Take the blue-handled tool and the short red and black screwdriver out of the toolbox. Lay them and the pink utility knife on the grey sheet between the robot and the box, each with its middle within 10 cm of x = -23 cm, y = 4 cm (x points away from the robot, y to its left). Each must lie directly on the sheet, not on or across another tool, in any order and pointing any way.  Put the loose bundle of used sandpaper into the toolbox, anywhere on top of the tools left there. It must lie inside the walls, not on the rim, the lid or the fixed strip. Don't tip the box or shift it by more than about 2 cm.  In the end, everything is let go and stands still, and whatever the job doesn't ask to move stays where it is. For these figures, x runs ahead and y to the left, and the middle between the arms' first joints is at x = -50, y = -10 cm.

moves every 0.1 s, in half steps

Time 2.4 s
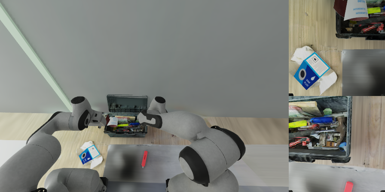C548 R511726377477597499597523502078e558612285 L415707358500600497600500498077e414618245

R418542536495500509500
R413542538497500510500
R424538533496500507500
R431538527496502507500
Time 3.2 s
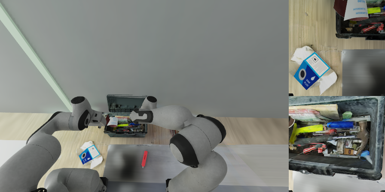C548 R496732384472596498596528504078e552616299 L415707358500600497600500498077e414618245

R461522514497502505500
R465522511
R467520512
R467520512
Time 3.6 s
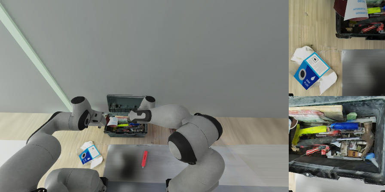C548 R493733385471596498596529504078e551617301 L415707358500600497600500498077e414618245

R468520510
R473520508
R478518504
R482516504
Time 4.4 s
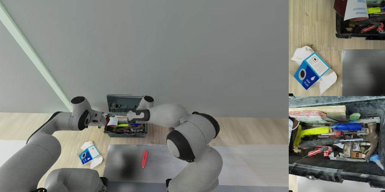C548 R490735386470596497595530503078e550618304 L415707358500600497600500498077e414618245

R490510502
R495506502
hold
hold
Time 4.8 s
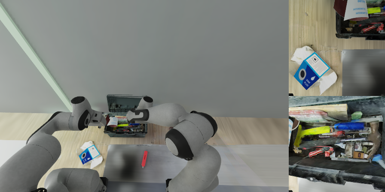C548 R489736386470595497595530502078e549619305 L415707358500600497600500498077e414618245

R503496499
R503496499
R504498497
R504498497
R504498497
R504498497
R504498497
R504498497
R487518502501494507486
R472540506502490513486
R458566512502484517480
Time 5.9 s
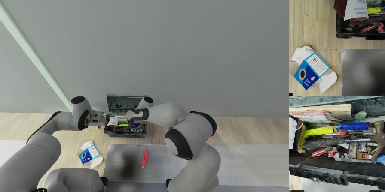C548 R487737386466594497594534504057e549620307 L415707358500600497600500498077e414618245

R448586518501480519491
R458576521502484514492
R453578530501484516492
R449578532501482519485
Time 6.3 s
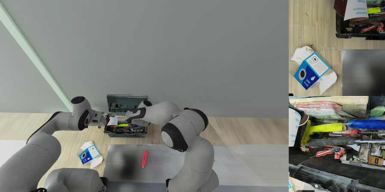C548 R481748387460591495591541511031e546625315 L415707358500600497600500498077e414618245

R456560529502484517493
R454564528502484517492
R455562526502486517485
R456558524502486517494
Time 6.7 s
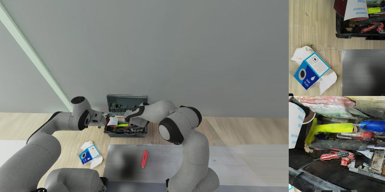C548 R476755389454589493587546516006e545631323 L415707358500600497600500498077e414618245

R466546523502488513509
R471540521502490513485
R474534520503490511485
R475530518503492511500
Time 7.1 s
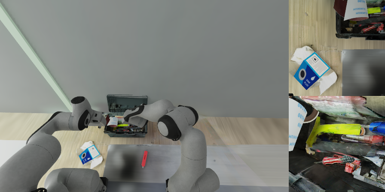C548 R472761390451586491584550520000e545636329 L415707358500600497600500498077e414618245

R476528517503492511500
R478526516503492508500
R479526514503492508500
R481526515503494508500
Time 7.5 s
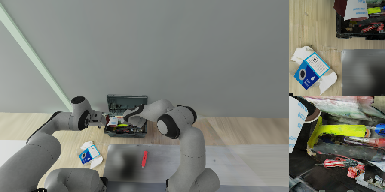C548 R469764391448585490582553522000e544640332 L415707358500600497600500498077e414618245

R482526513503494508500
R485522512503494508500
R487516511503494506500
R490512511503496506500
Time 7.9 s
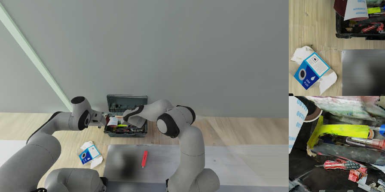C548 R468766391447584489581554523000e544642334 L415707358500600497600500498077e414618245

R492508511502496505500
R493506510
R493508510
R494508508
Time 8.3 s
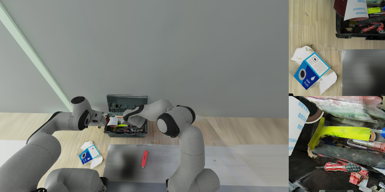C548 R468766392446584489580555524000e545643335 L415707358500600497600500498077e414618245

R495508504
R499504502
hold
hold
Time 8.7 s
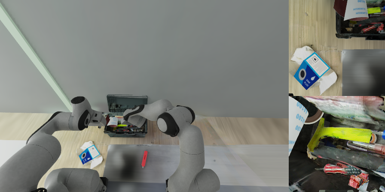C548 R467768393445583489579556525000e545644336 L415707358500600497600500498077e414618245

R499496497
R499496497
R501496498
R503496499
R503496499
R503496499
R503498499
R488516494
R473536491
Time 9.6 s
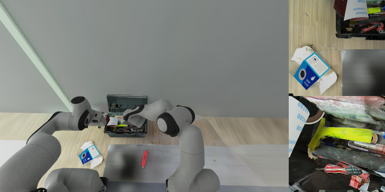C548 R467768392445583488579556525000e545645336 L415707358500600497600500498077e414618245

R457556487
R444576486
R435588491499502497500
R434592493
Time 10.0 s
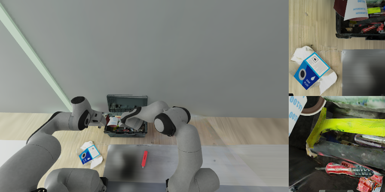C548 R460775389445583486579556526000e541650339 L415707358500600497600500498077e414618245

R445584501
R459576505
R474564511502506496500
R485554512502504496500
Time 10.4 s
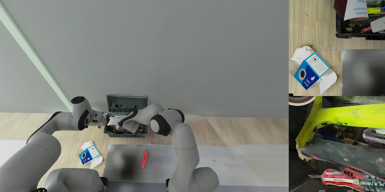C548 R455785388445582486579557525000e537659342 L415707358500600497600500498077e414618245

R492542511
R494536511
R508526506505502496500
R522520500506502497500
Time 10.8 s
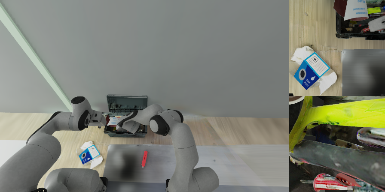C548 R455788388445582486579557523000e536661343 L415707358500600497600500498077e414618245

R536516501504498493500
R548514503499496488500
R560516502496492482500
R569516502490488477500
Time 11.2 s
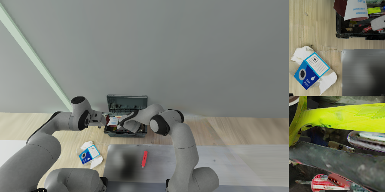C548 R457788390446583485579556524000e537661343 L415707358500600497600500498077e414618245

R569508502491490475500
R500500500500500500500
R500500500
R490500497
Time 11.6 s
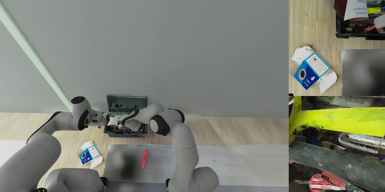C548 R459787390447583483579556524000e537660343 L415707358500600497600500498077e414618245

R495504497
R499508497
R503510499
R503510499
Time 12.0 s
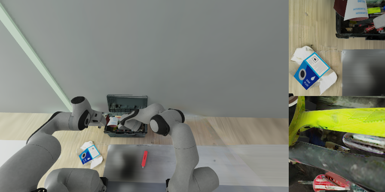C548 R459787390446583483579556524000e537660343 L415707358500600497600500498077e414618245

R497514496502500496500
R490518493
R490520493
R491520495
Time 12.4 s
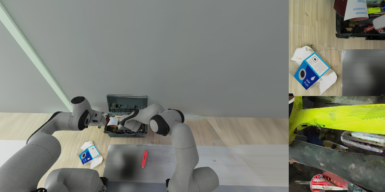C548 R459788390447583483579556524000e537660343 L415707358500600497600500498077e414618245

R502518496
R514518494
R525518495499498493500
R536518496497494489500
R546518499494494486500
R555518502493492483500
R553506503494494481500
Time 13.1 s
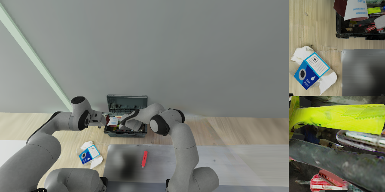C548 R461788390448583481580555524000e537660343 L415707358500600497600500498077e414618245

R544492503493498478500
R530480498490506477514
R520470492483510476511
R512462490482514475522
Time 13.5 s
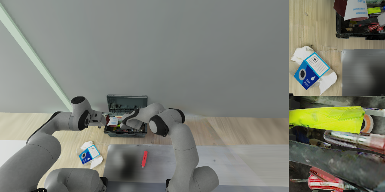C548 R464787391452585478584552518013e536658341 L415707358500600497600500498077e414618245

R512464490480518474512
R512466490479520475522
R511468492477520475514
R511470492477520475522
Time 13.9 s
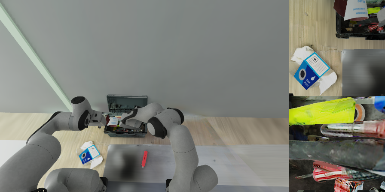C548 R464784390456586474588547506036e533655339 L415707358500600497600500498077e414618245

R512472495477520475514
R511472497479520475537
R511472497479520475528
R511472497479520475516
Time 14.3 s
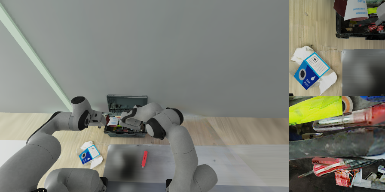C548 R465782389460586468591540491079e532654337 L415707358500600497600500498077e414618245

R512470495478522473500
R511476497484514478500
R510480498491508482500
R509484500496502487500
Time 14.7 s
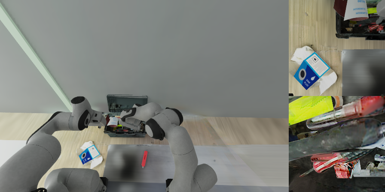C548 R465780388462585464592533479077e531653336 L415707358500600497600500498077e414618245

R509486500498500487500
R511486501499500488500
R511486501499500488500
R506486501500500491500
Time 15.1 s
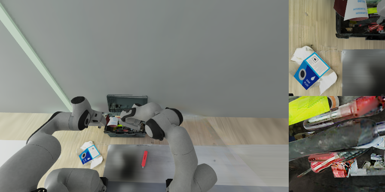C548 R466779388464586463593530479077e530653336 L415707358500600497600500498077e414618245

R503488499499500493500
R501492498
hold
R503504499
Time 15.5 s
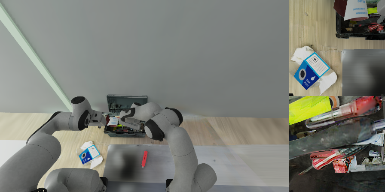C548 R466777388467587463594527479077e530652335 L415707358500600497600500498077e414618245

R504504500
R503504499
R501504498
R501504498
R501504498
R501504498
R501504498
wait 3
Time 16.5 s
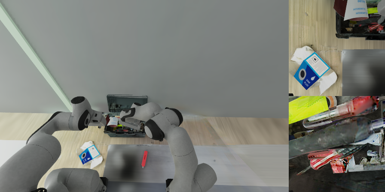C548 R466778388467587463594527479077e530652335 L415707358500600497600500498077e414618245

hold
R496514507502508496500
R491526513501516494500
R488538519499524488492
R483546523501528485492
R481552524500528482495
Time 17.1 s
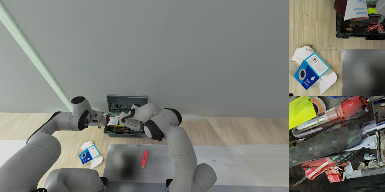C548 R467782389468588465592521468066e529654335 L415707358500600497600500498077e414618245

R480556526500526478500
R483554525501522476495
R485550524503516477500
R486538522502510483500
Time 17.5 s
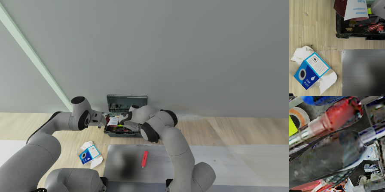C548 R466788390474591467590511459061e524659335 L415707358500600497600500498077e414618245

R491532522503508486495
R493526521505508487495
R496522521505506487500
R496522521505506487500
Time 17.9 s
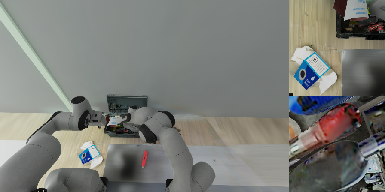C548 R466792391478592468590506456054e521662335 L415707358500600497600500498077e414618245

R494522520505506487496
R495522518505506487500
R493518517504504488500
R491514513504502493505
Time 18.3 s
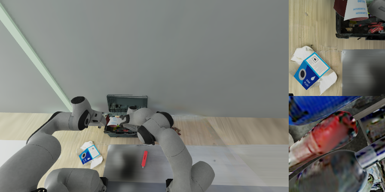C548 R467794392483594469589502454048e520663335 L415707358500600497600500498077e414618245

R489508512
R489506512
R491504513
R491504513
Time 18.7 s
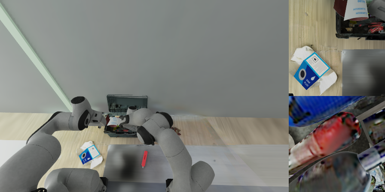C548 R467794392483594470589501454049e519664335 L415707358500600497600500498077e414618245

R492504511
R495504506
R496504503
hold
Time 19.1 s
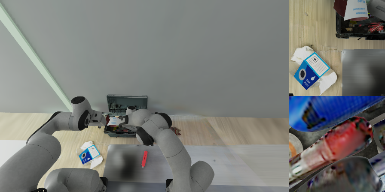C548 R466795393484594471589501454049e518665334 L415707358500600497600500498077e414618245

hold
hold
hold
hold
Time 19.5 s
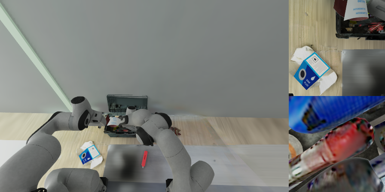C548 R466795393484594471589501454049e518666334 L415707358500600497600500498077e414618245

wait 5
R504498500502502496495
R506498501505502496495
R508498502505504494495
R506498501505502494495
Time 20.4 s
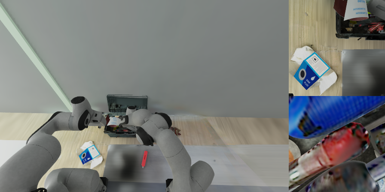C548 R466795394485595471588500453041e518666334 L415707358500600497600500498077e414618245

R503498499505502494495
R501498498505500496495
R500498496504500497495
R499498497504500497495
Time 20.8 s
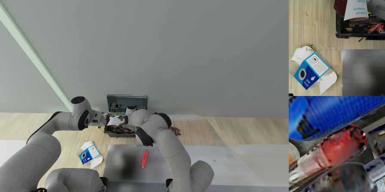C548 R467795394486595472588499452030e517665334 L415707358500600497600500498077e414618245

R500498496504500497495
R501498494503500499495
R501498494503500499495
R505488496500500500508
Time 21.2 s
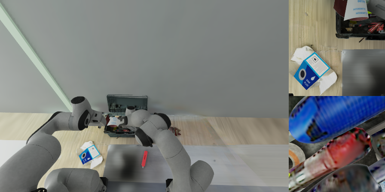C548 R466795395487596475588499452028e516665333 L415707358500600497600500498077e414618245

R508478497
R512466506502498496500
R516454513507496495500
R518444516511496492500
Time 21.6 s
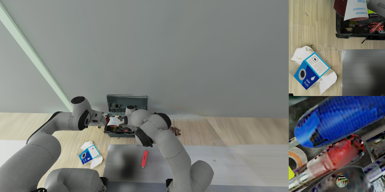C548 R468793397489597477588499453027e516663332 L415707358500600497600500498077e414618245

R519438519515496492508
R518432516518494491500
R500500500500500500500
R500500500500500500495
